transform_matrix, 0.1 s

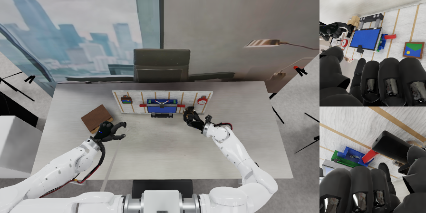R 530 -190 140, 95 0 -32, -3 -100 -9, 39, tips -26 -122 196, -14 -171 197, -19 -118 105, -9 -115 98, 5 -116 88. L 368 192 279, 4 -85 -52, 99 -5 15, 32, tips -23 135 201, -15 170 194, -13 122 113, 1 121 103, 13 122 91. Camera 22 -5 1233, 45 1 -89, -2 -100 -2
right matrix: 0.318 -0.026 0.948 0.530 -0.095 -0.996 0.004 -0.190 0.943 -0.091 -0.319 0.140; gripper: 0.039; thumb: -0.026 -0.122 0.196; index: -0.014 -0.171 0.197; middle: -0.019 -0.118 0.105; ring: -0.009 -0.115 0.098; little: 0.005 -0.116 0.088
left matrix: 0.150 0.988 0.038 0.368 0.518 -0.046 -0.854 0.192 -0.842 0.148 -0.519 0.279; gripper: 0.032; thumb: -0.023 0.135 0.201; index: -0.015 0.170 0.194; middle: -0.013 0.122 0.113; ring: 0.001 0.121 0.103; little: 0.013 0.122 0.091

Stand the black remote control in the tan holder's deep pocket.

right matrix: 0.317 -0.029 0.948 0.523 -0.094 -0.996 0.001 -0.189 0.944 -0.090 -0.318 0.141; gripper: 0.042; thumb: -0.025 -0.122 0.196; index: -0.014 -0.170 0.196
left matrix: 0.150 0.988 0.037 0.368 0.517 -0.046 -0.855 0.192 -0.843 0.148 -0.518 0.279; gripper: 0.033; thumb: -0.022 0.135 0.201; little: 0.013 0.122 0.090
